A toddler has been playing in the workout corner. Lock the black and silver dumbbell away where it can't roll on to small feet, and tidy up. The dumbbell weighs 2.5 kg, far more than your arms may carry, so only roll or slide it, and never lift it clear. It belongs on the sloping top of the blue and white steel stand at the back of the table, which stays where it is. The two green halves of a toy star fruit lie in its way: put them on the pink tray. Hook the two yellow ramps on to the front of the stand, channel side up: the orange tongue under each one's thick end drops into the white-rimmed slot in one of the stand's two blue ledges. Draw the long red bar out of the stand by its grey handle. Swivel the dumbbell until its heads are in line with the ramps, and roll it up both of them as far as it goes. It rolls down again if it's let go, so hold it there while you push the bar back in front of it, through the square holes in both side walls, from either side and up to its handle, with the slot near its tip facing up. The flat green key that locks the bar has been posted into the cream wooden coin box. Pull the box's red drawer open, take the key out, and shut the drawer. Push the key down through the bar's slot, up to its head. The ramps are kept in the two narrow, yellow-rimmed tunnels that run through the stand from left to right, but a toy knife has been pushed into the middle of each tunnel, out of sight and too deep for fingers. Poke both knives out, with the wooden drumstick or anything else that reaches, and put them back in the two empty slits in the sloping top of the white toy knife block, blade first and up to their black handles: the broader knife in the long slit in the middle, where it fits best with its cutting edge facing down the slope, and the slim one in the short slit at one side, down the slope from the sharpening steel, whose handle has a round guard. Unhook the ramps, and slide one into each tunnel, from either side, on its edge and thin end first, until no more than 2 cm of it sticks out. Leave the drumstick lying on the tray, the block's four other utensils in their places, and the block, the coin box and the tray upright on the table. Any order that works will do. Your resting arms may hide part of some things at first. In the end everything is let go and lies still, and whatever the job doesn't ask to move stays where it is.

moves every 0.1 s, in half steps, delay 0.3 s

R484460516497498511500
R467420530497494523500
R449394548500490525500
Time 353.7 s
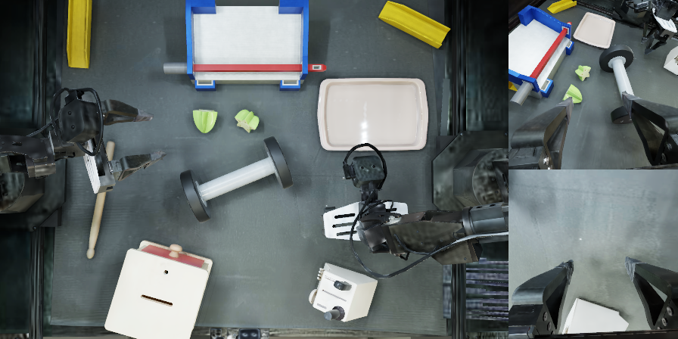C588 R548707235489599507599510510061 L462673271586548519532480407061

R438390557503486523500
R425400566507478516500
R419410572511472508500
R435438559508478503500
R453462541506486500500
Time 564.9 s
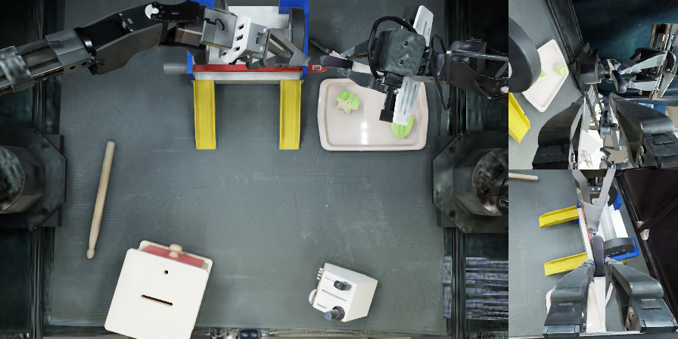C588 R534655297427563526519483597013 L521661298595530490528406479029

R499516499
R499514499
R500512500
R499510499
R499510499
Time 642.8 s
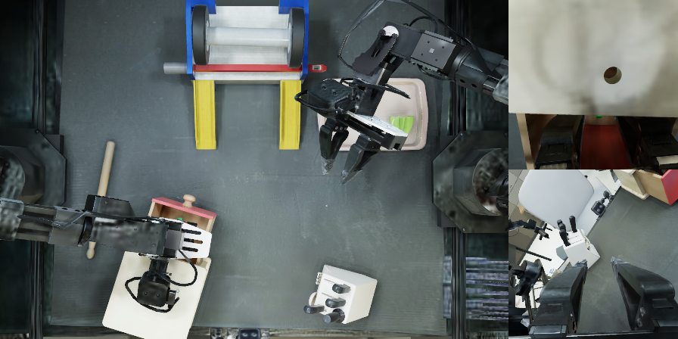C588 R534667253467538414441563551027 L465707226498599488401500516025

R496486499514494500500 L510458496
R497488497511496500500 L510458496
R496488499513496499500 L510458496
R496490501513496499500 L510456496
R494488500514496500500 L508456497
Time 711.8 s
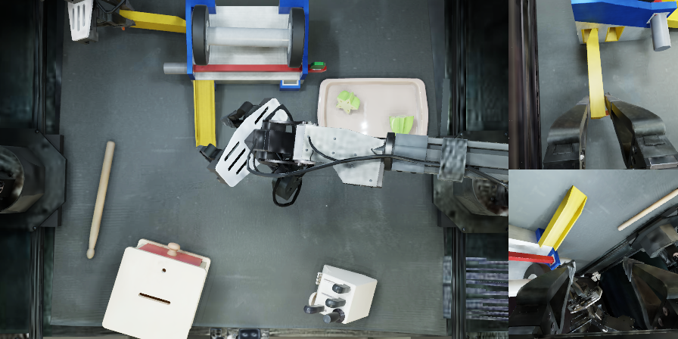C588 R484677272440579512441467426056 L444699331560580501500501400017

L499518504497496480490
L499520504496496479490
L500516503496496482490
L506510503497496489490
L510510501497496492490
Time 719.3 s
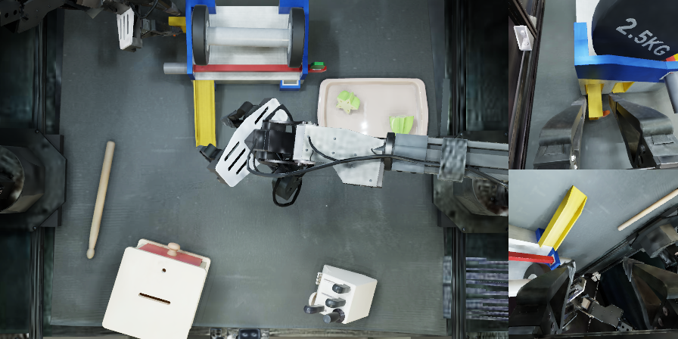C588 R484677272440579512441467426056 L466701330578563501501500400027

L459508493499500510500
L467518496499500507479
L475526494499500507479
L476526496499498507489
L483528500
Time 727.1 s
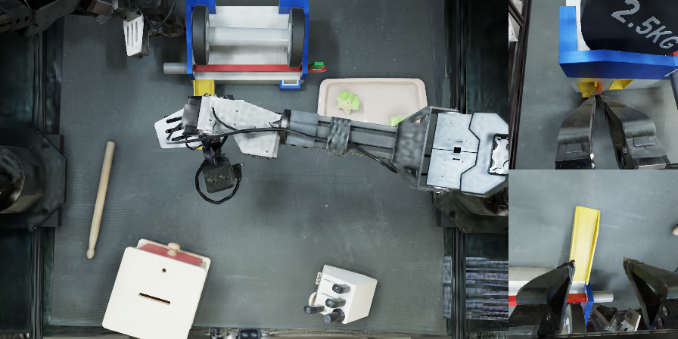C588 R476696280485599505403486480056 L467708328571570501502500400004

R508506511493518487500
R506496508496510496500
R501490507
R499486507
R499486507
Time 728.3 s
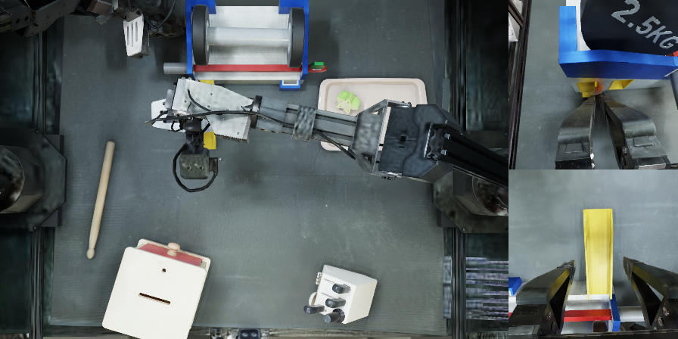C588 R478702282500600499400500500056 L467708328571570501502500400004

R497492500
R499492501
R499492499
R500496497
hold
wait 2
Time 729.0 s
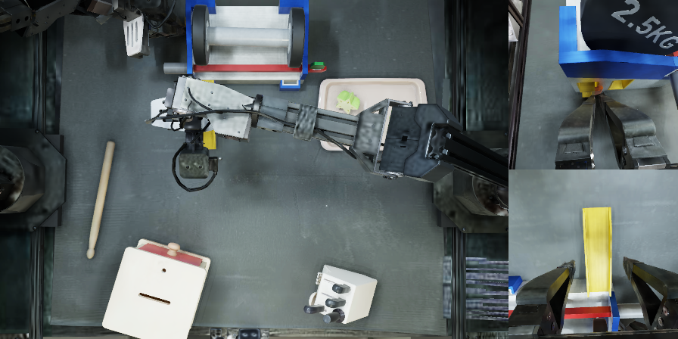C588 R478701282499600499400499500056 L467708328571570501502500400004

R500508500
R500518500
R501524499
R501528499
R503528497
R504530499
R507530499
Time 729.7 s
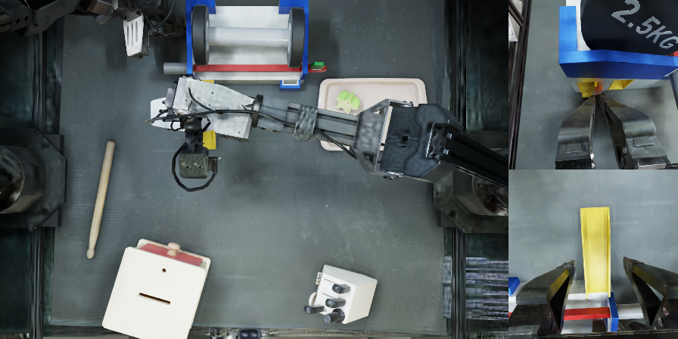C588 R477702283498600500400498500056 L467708328571570501502500400004

R506528497
R506532497
R503528497
R506532497
R507534496499500493500
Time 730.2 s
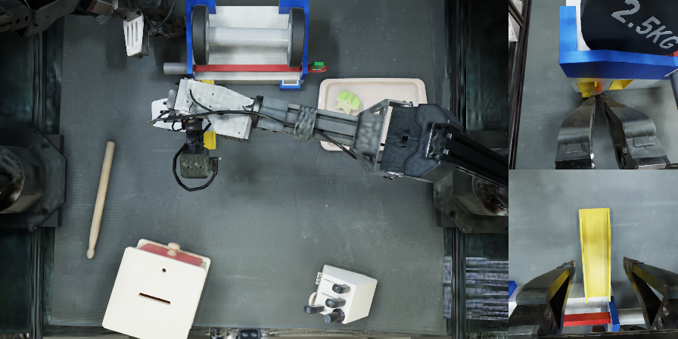C588 R477704283497600500400497500056 L467708328571570501502500400004

R507536496499500493500
R507538496497500494500
R506538497
R506538497
R507542496499498493500
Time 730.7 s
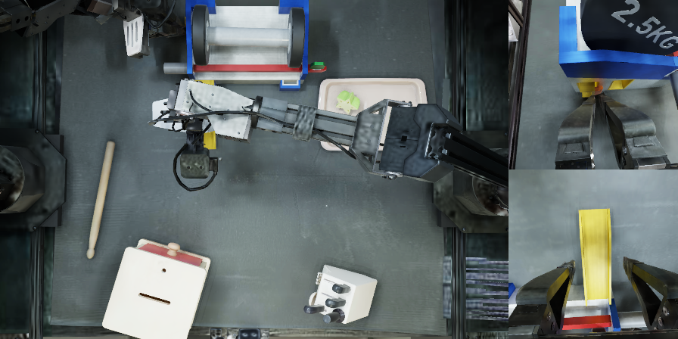C588 R477705283497600500400497500056 L467708328571570501502500400004

R508540497499498493500
R508542497499498493500
R508536497500498494500
R508534497500500494500
R508530497499500493500
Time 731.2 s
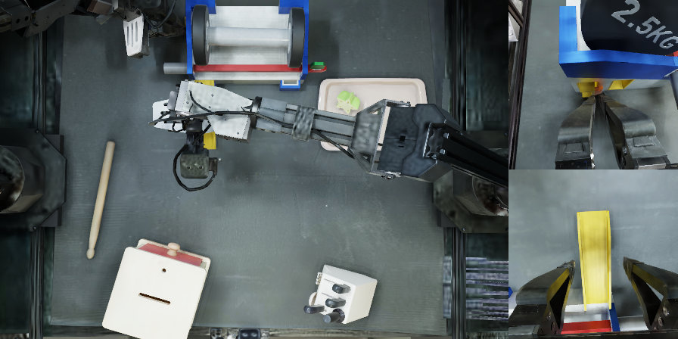C588 R477707282497600499400497500056 L467708328571570501502500400004

R508528497499498493500
R508528497500498494500
R504524499
R506522497
R506516500
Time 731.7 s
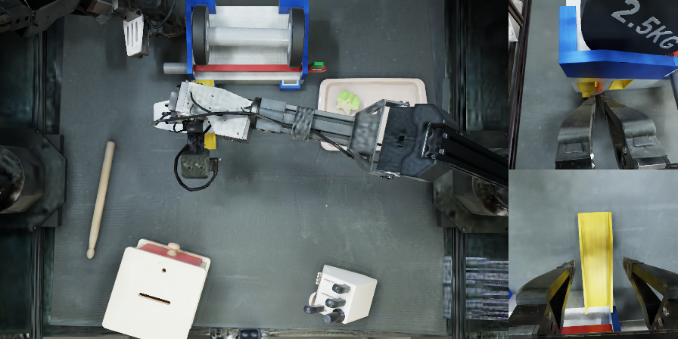C588 R477709282498600499400498500056 L467708328571570501502500400004

R504510499
R501506499
R501500499
hold
hold
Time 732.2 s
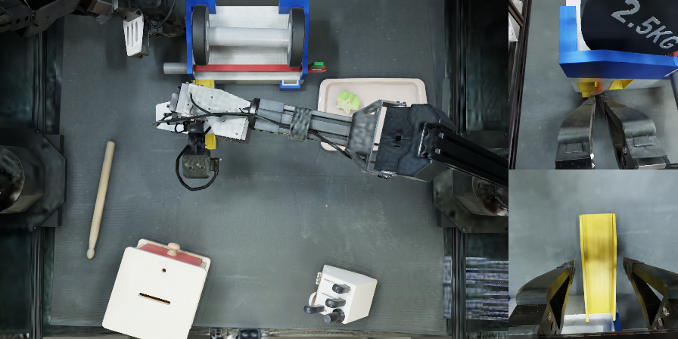C588 R478711283499600499400499500056 L467708328571570501502500400004

hold
hold
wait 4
R499498501500500500472
R499498499500500500472
R499498499500500500483
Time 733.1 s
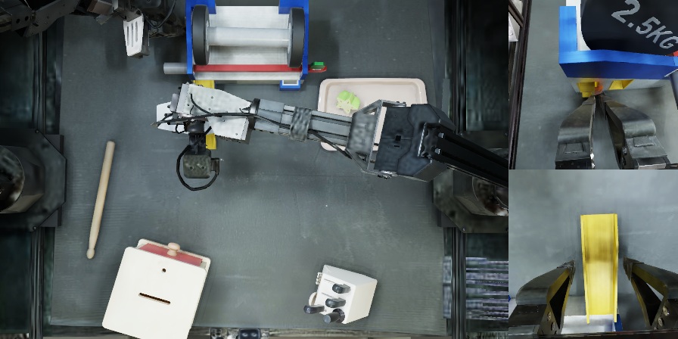C588 R478712283499600499400499500056 L467708328571570501502500400004

R499498501500500500489
R499500499500500500489
R499500501500500500489
hold
hold
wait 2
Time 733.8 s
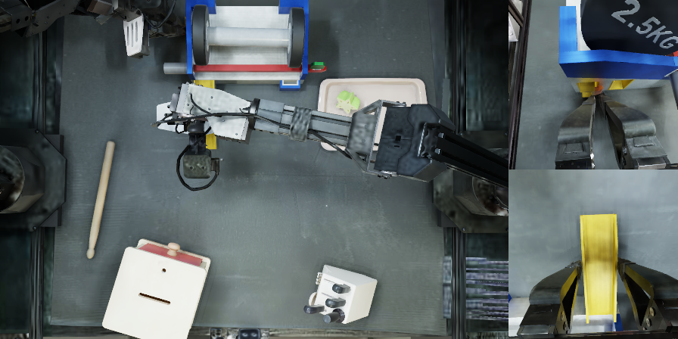C588 R478711282500600499400500500040 L467708328571570501502500400004

hold
R499496501
R499488501500502503490
R497484500
R494478503500500506490
R494474500
R494466500500500506490
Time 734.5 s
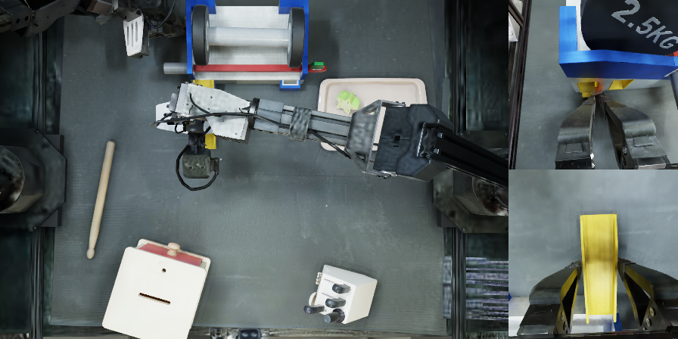C588 R478711282500600499400500500040 L467708328571570501502500400004

R494462500500500506490
R493458501501500507490
R493462501501502507490
R493466501
R494470503
R494474500
R494472500
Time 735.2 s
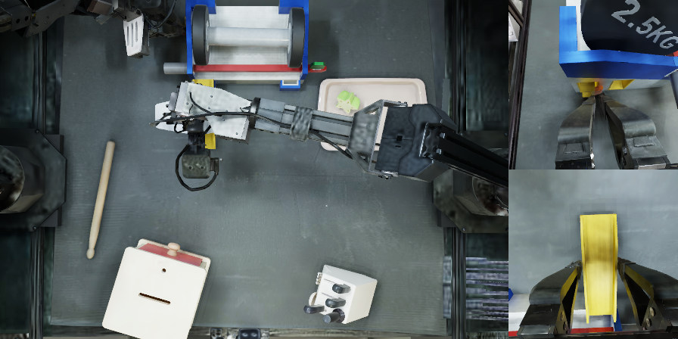C588 R478709282499600499400499500040 L467708328571570501502500400004

R496482501
R500492500
hold
hold
hold
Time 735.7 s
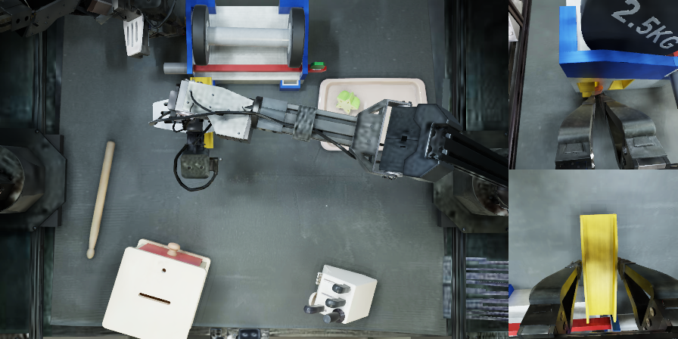C588 R477706283497600500400497500040 L467708328571570501502500400004

hold
hold
hold
hold
hold
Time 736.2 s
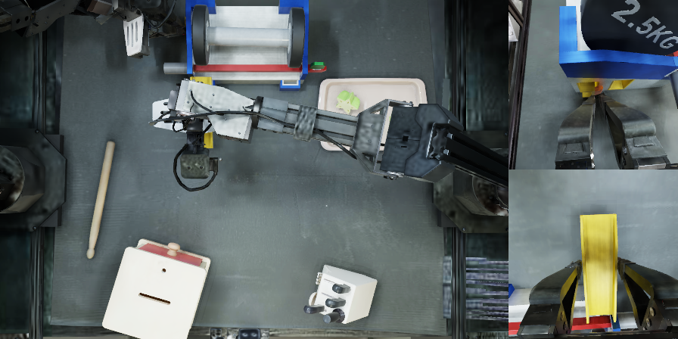C588 R477705282497600500400497500040 L467708328571570501502500400004

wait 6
R503466483496494501490
R503430466492488506490
R501424470484480516490
R499438479480472520490
R499456490479472524490
R500464503479474524490
R499464510480478528490
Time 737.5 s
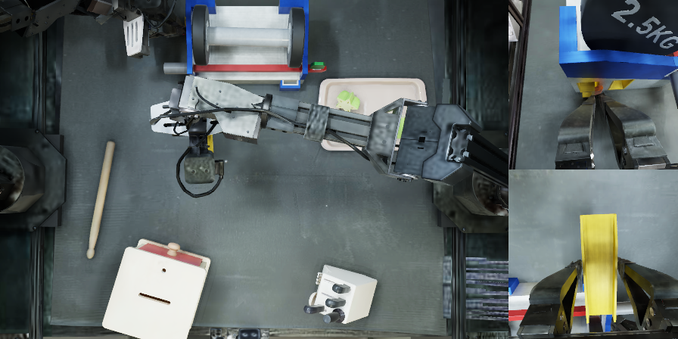C588 R477694277490599491401489489040 L467708328571570501502500400004

R499464504480478528490
R499464501483478531490
R499464501484478533490
R497462503486482534490
R497462503487484535490
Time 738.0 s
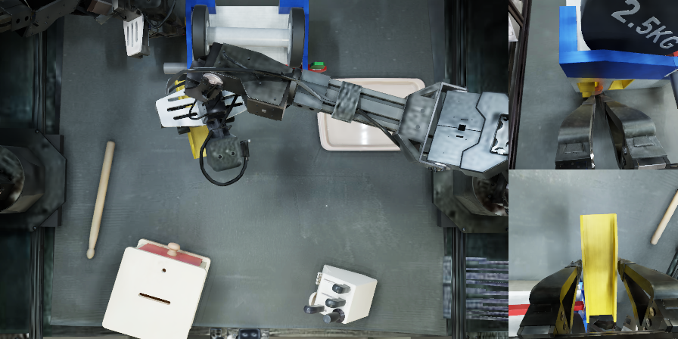C588 R476685277473592473410466472040 L467708328571570501502500400004

R496462501489484537490
R494460503491486540490
R496462501493488538490
R496462504496490538490
R496478504496496524490
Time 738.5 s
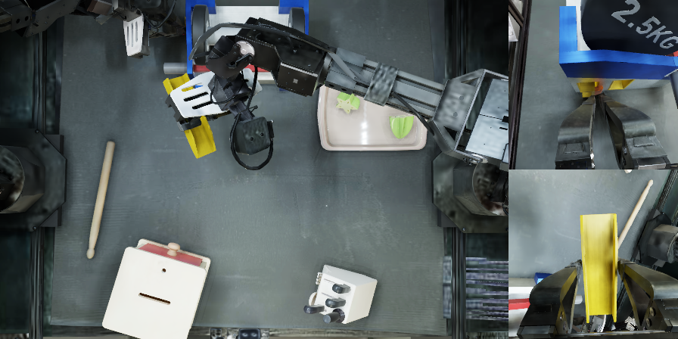C588 R476675276453579461430440462040 L467708328571570501502500400004

R499494504496502510490
R500508503
R500510503
R499510504
R499508504
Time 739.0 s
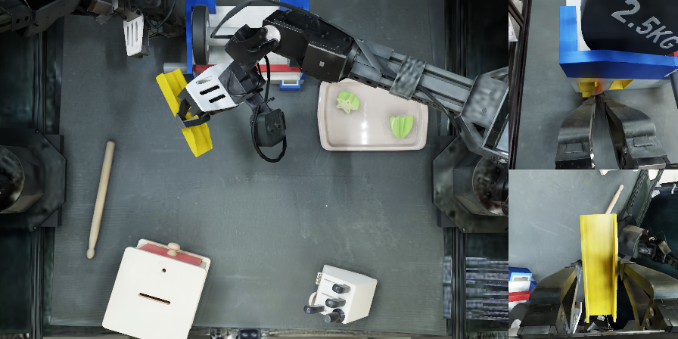C588 R475669276442570458443428460040 L467708328571570501502500400004

R499508504
R500510503
R500510503
R500510503
R499508501
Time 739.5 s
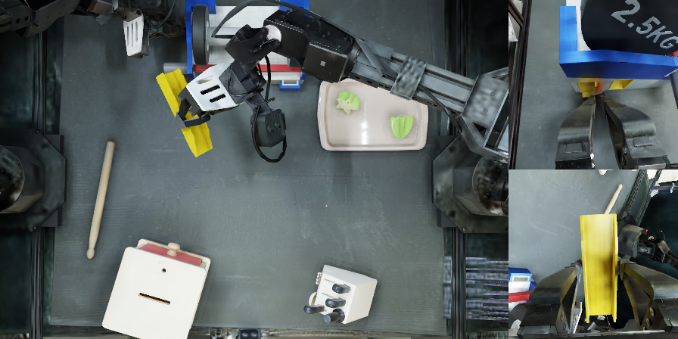C588 R475669276441569458443428461040 L467708328571570501502500400004

R500508500
R500506500
hold
hold
hold
hold
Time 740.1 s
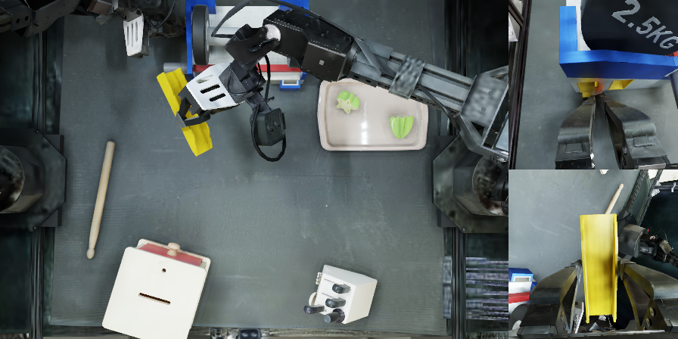C588 R475670277442569457443428461040 L467708328571570501502500400004

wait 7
L463472497501502499500
L426442494504504499500
L425424484511514494536
L439426476518524493536
L468436462523534492523
L482444459524536490505
L486448460524534490500
L484450462523534492500
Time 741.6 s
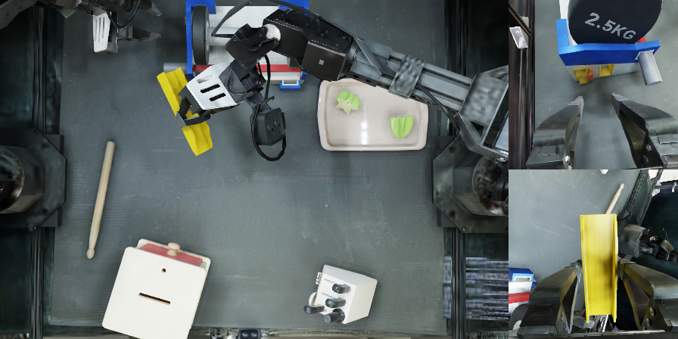C588 R475670277442569458443428461040 L457694324574567497487510401039

L486452460523534492500
L487452462523534492500
L490452462523534492500
L492454460521534490500
L496454462523534489500
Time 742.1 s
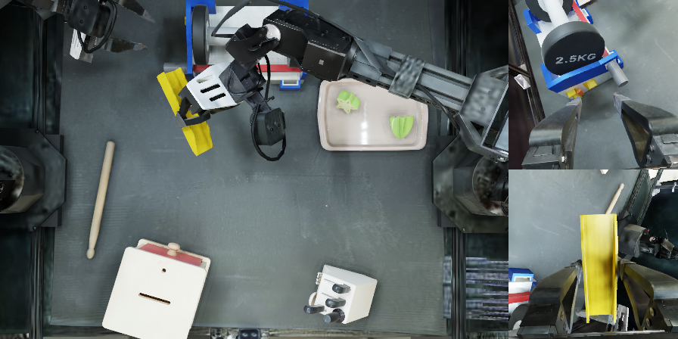C588 R475670277442569458443428461040 L455682316577563488462531413039

L497452463523532489500
L501452465524534490500
L506452463524534490500
L511452460524536490500
L516454459524536490500
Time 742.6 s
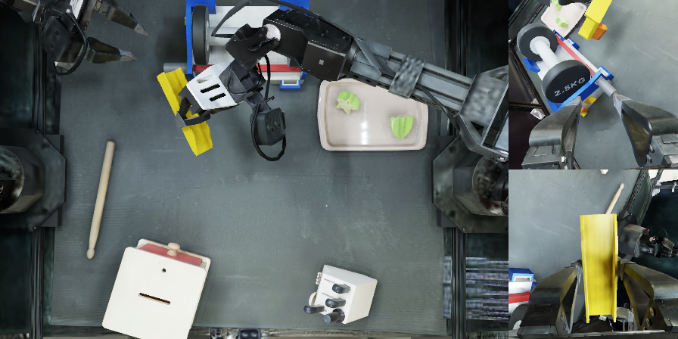C588 R475670277442569458443428461040 L455672307577560479444548432039

L520456458524536490500
L523456458525536489500
L523456458525536489500
L523456458524536490500
L516472473514524494500
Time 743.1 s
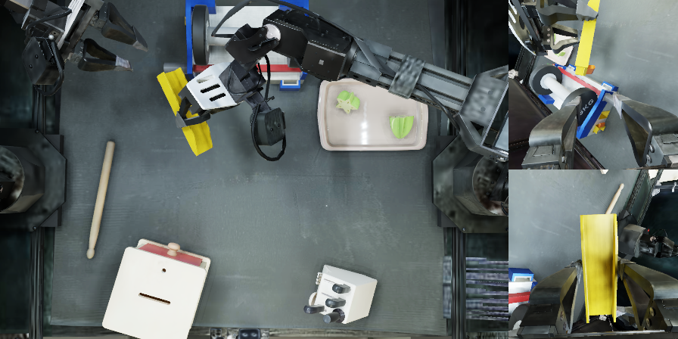C588 R475670277442569458443428461040 L458663299574560469433563460039

L508486486506512497500
L504494499
L501498501
L503498503
L503498503
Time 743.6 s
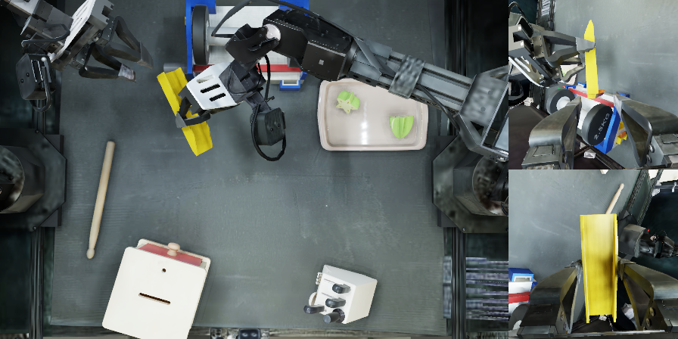C588 R475670277442569458443428461040 L460658293571560463431568478039

L503498503
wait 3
L514510492
L524516484500502497500
L530522479
L523526477
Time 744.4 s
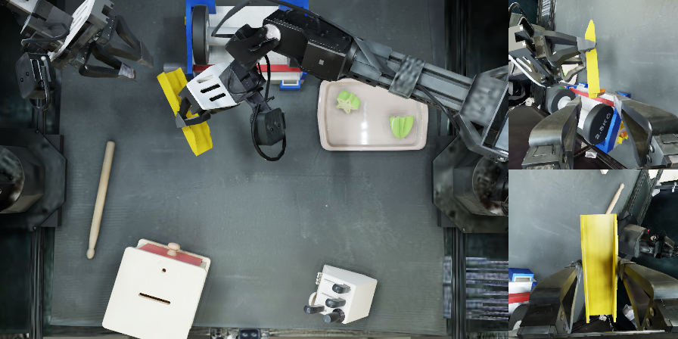C588 R475670277442569457443428461040 L461658293571560464431569479039

L518524482
L514522486
L511520489
L510522487
L508520486
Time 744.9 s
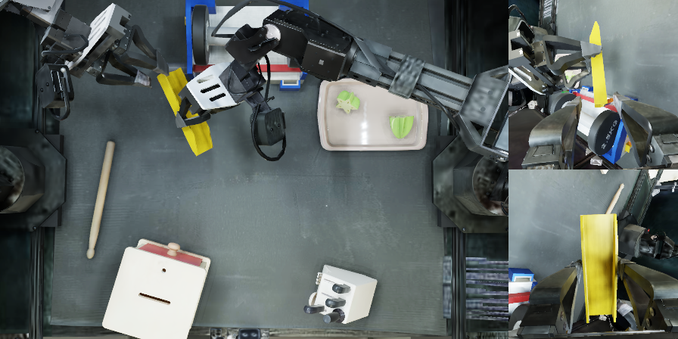C588 R475670277442569457443428461040 L467660291572559464432571480039

L508522486
L506516489
L501514490
L497512494
L497512494
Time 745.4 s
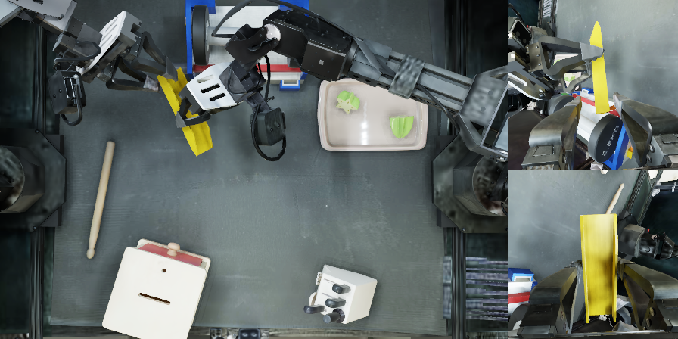C588 R475670277442569457443428461040 L469662289572559464432571480039

L497510494
L497510494
L497508494
L499504496
hold
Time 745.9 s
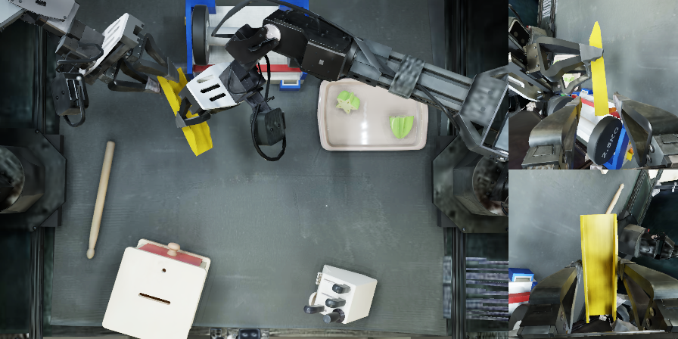C588 R475670277442569457443428461040 L469663289572559463432570480039

hold
hold
L500500497500500500467
L500500500500500500467
L500498500501500499480
L500498500500500500491
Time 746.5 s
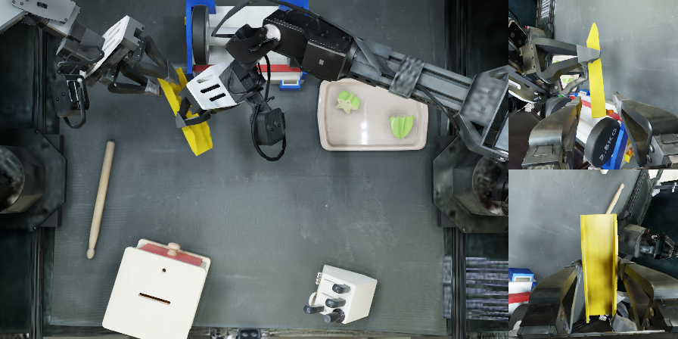C588 R475670277442569457443428461040 L469664288571559463431570479027

L500498500500500500491
L500498503500500500491
L500498500
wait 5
R500500500500498500518
R500500500500500500518
R499500501500500500513
hold
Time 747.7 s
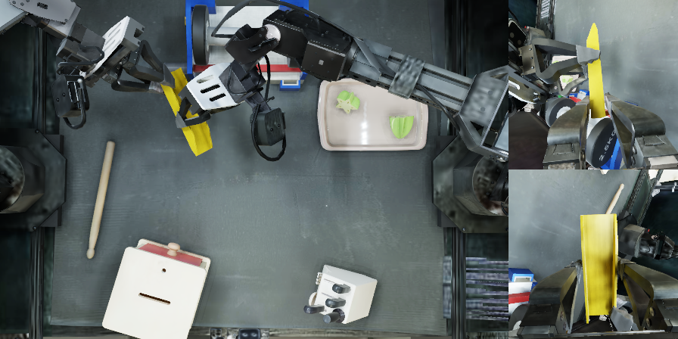C588 R475670277442569457443428461043 L469664288571559463431570479017

hold
hold
R499496501
hold
hold
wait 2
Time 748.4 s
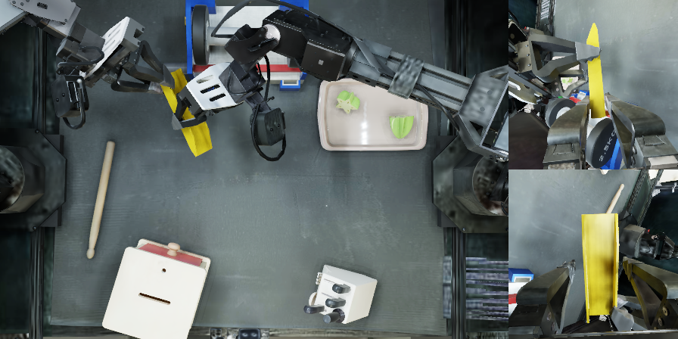C588 R475670277442569457443428461056 L469664288571559463431570480017

hold
R521474516
R544450533
R568420537503502500500
R582406534504502499500
R593406511507500493500
R600412493508500489500
R603414485510500487500
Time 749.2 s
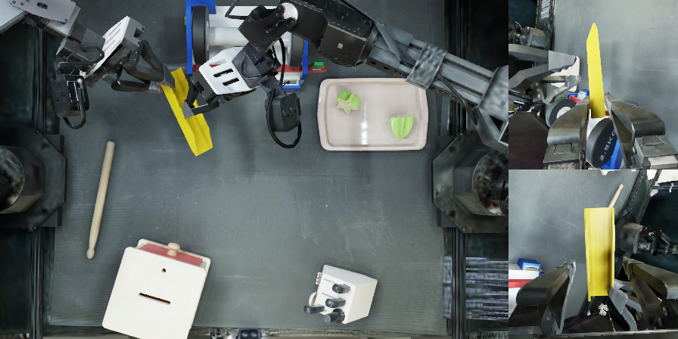C588 R484660282442570458442429460056 L469664288571559463431570480017

R605416483510500487500
R606418485508500486500
R606418487508500486500
R603420487508500486500
R602416489510500487500
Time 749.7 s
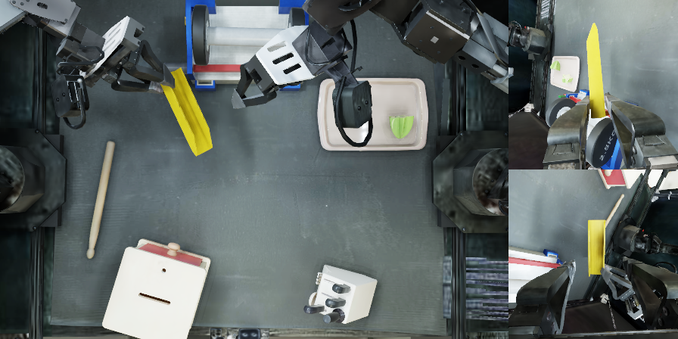C588 R505640280449577463436437456056 L469664288571559463431570480017

R602416489510500487500
R600416487510500487500
R600418490511502486500
R599420489511500486500
R565450494507500490500
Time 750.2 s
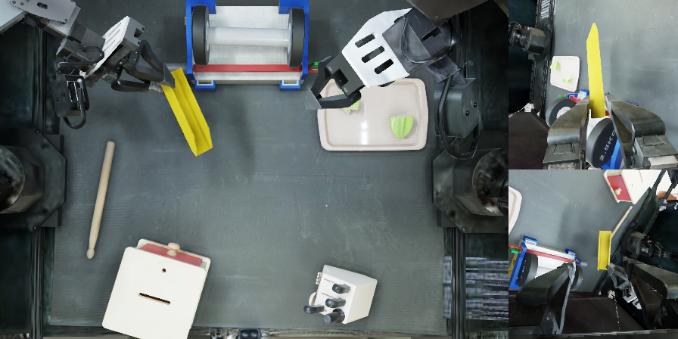C588 R527621277457585468431447452056 L469664288571559463431570480017

R530480499
R504502504
R499506504
R499506504
R499506504
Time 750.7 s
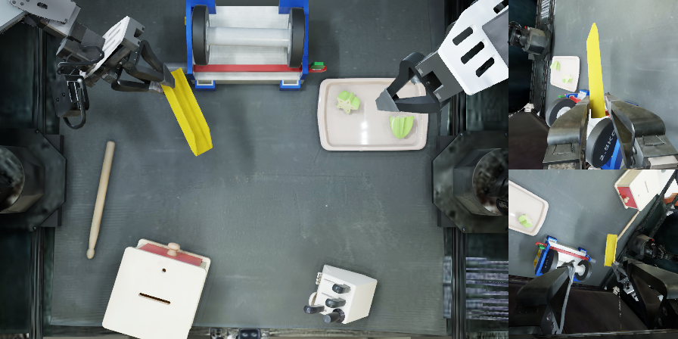C588 R540611276462588473428453449056 L469664288571559463431570480017

R499506504
R497506503
R499504501
R499504501
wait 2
L484504516494486506490
L469508528489474511490
L456510538484466516490
L450516541482464516490
L449518540480462517490
